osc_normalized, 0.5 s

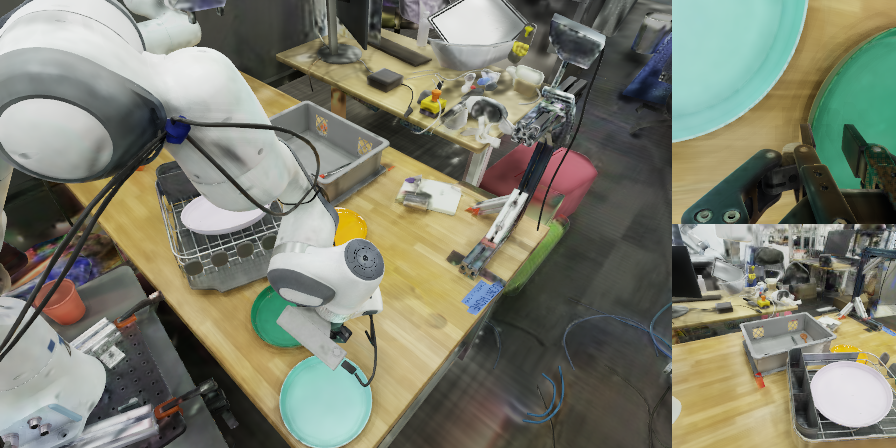R 443 -131 38, -9 31 -95, -26 91 33, 28. Camera 200 -510 822, 44 55 -71, 78 -62 0

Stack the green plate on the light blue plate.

[0.000, 0.001, -0.005, 0.000, 0.000, 0.000, 0.37]
